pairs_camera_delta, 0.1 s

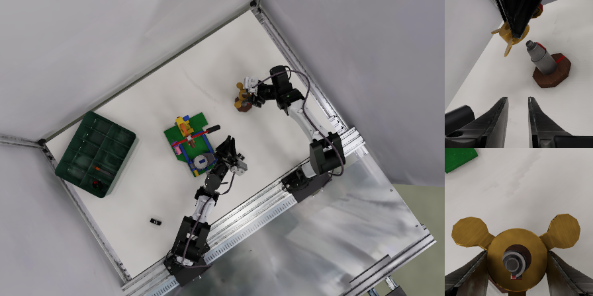R 93 -214 1312, -86 -6 51, 11 -99 6, 48. L 36 -31 1276, 50 -87 2, 73 44 53, 15. Camera 1425, 0 -8 -100

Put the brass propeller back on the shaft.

R: position x=+3 y=+5 z=+15 rotation rx=-0.4 ry=-0.9 rz=-0.9 grip=-44 | L: position x=+0 y=+0 z=+0 grip=+1
